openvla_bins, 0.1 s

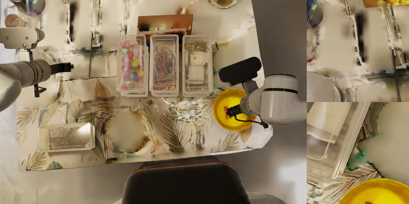R 250 20 815, 8 9 99, 93 -37 -4, 8. L -266 -109 820, 10 -22 97, 99 3 -10, 19. Camera 866, -9 -16 -98

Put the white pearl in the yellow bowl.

128 129 129 128 128 128 93 128 128 128 128 128 128 78
